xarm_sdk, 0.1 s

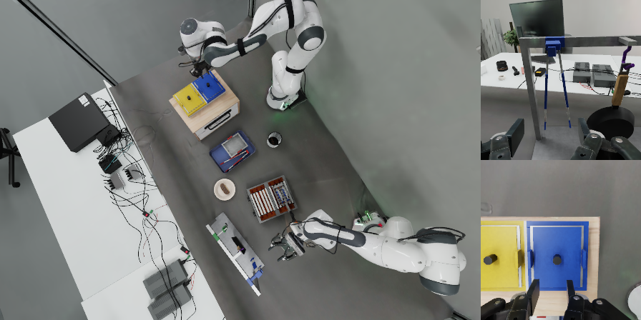R 399 -722 380, -5 -1 -100, -99 -15 5, 33. L 558 286 241, 93 17 -33, 19 -98 0, 63. Camera 563 -58 1479, -8 -15 -99, -86 50 0
right.set_servo_cartesian([398.6, -721.7, 380.2, 177.1, -0.3, -81.6])
right.set_gripper_position(337)
left.set_servo_cartesian([557.7, 285.8, 241.1, 179.5, -70.9, 11.2])
left.set_gripper_position(641)

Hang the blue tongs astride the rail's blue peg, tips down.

finish()
